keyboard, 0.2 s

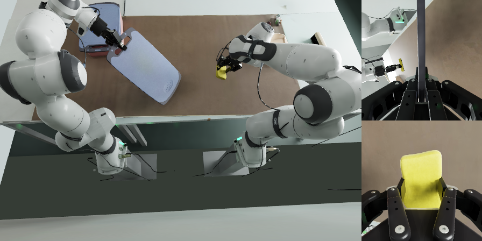R 247 939 675, -37 93 4, 92 38 -11, 51. L -276 774 685, 72 61 -33, -54 79 29, 8. Camera 1041, 1 93 36, 100 -1 0

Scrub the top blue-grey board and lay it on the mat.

R> a35 f6 w9 x40 L> d9 f39 w6 k2 q7 l6 x8
